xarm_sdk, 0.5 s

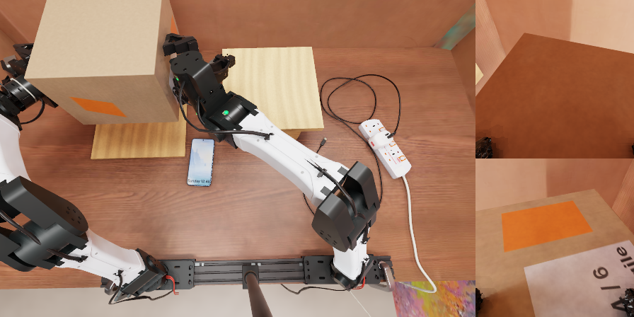R 483 160 291, 85 45 -28, -30 -3 -95, 93. L 482 419 280, 82 -51 -27, 31 1 95, 93. Camera 65 30 784, 32 -1 -95, -3 -100 0
right.set_servo_cartesian([482.9, 160.1, 290.9, -106.4, 6.4, -63.8])
right.set_gripper_position(850)
left.set_servo_cartesian([482.2, 419.4, 280.1, 105.6, 9.5, 60.8])
left.set_gripper_position(850)

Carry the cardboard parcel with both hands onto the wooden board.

right.set_servo_cartesian([479.2, 230.1, 260.5, -103.3, 5.9, -62.1])
left.set_servo_cartesian([474.5, 444.5, 242.6, 101.5, 9.8, 52.4])
